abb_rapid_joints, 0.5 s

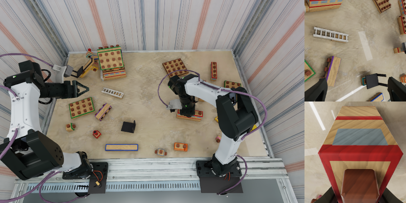R joints 30 106 72 -67 12 -49, 264 -197 50, -6 -27 -96, 98 -19 -1, 31. L joints 23 80 76 -71 46 25, 296 298 236, 44 -59 -68, -27 -81 52, 70. Camera -113 -6 845, 49 0 -87, -2 -100 -1
T_ROB_R: MoveAbsJ [30.2,105.8,71.8,-67.0,12.4,-48.7], vmax, fine, tool0;
T_ROB_R: g_MoveTo 31.3;
T_ROB_L: MoveAbsJ [22.6,80.2,75.6,-71.3,46.0,24.6], vmax, fine, tool0;
T_ROB_L: g_MoveTo 69.6;

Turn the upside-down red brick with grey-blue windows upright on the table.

T_ROB_R: MoveAbsJ [30.8,109.0,69.5,-62.3,9.1,-48.1], vmax, fine, tool0;
T_ROB_R: g_MoveTo 0.0;
T_ROB_L: g_MoveTo 70.1;
